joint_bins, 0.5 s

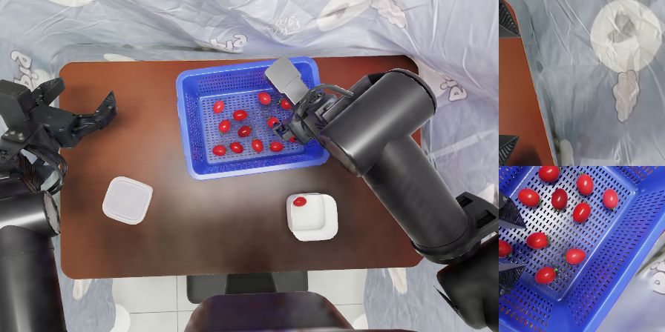R joints -3 -18 36 -116 -8 88 4, 294 -91 116, 20 13 -97, 65 -76 3, 43. L joints 25 8 20 -104 -4 16 -35, 369 342 162, 77 -21 -60, -28 -96 -2, 103. Camera 169 23 788, 2 -3 -100, -2 -100 3

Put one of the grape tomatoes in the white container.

72 127 161 185 28 131 64 105 128 128 128 128 128 128 128 255
